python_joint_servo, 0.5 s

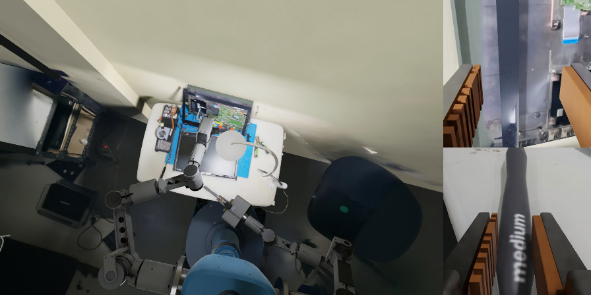R joints -61 75 -86 136 -14 -101, 295 92 20, 39 85 -35, 91 -41 0, 13. L joints 2 68 -84 -32 63 15, 636 206 241, 87 -4 -49, -49 3 -87, 30. Camera 345 94 1329, 16 3 -99, 21 -98 0
right.servo_j([-1.072, 1.302, -1.502, 2.376, -0.252, -1.771])
right.gripper.move(0.013)
left.servo_j([0.027, 1.187, -1.472, -0.550, 1.104, 0.269])
left.gripper.move(0.030)

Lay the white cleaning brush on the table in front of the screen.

right.servo_j([-1.075, 1.311, -1.478, 2.313, -0.241, -1.715])
right.gripper.move(0.000)
left.gripper.move(0.029)
